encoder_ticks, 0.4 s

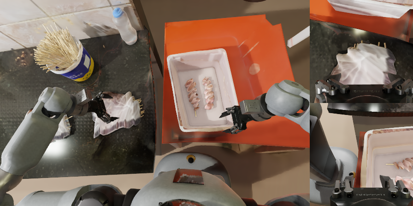R joints -150 -20 99 125 38 -31 -54, 276 -129 107, -12 48 -87, 99 15 -5, 57. L joints 154 -10 -106 -115 -31 33 61, 342 339 105, 17 -39 -90, -92 -39 -1, 102. Camera 137 -8 973, 25 18 -95, 5 -98 -17
337,1819,3175,3473,2481,1696,1433,57,3799,1939,840,738,1697,2419,2747,102

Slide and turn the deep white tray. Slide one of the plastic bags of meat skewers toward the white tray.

312,1747,3094,3469,2445,1661,1531,55,3816,2020,898,685,1589,2466,2567,102
